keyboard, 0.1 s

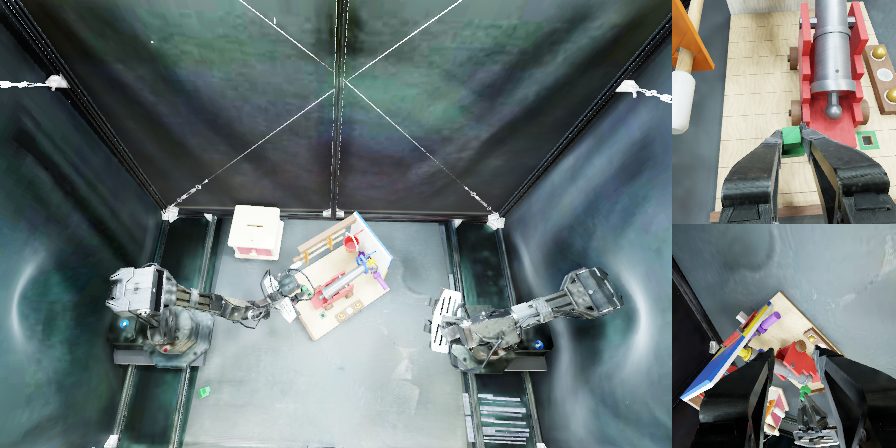R 271 1015 239, -11 90 42, -23 39 -89, 30. L -75 1173 344, 68 57 46, 56 0 -83, 12. Camera 1248, 2 90 44, 100 -2 0

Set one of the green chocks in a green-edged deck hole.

L> f1 x12
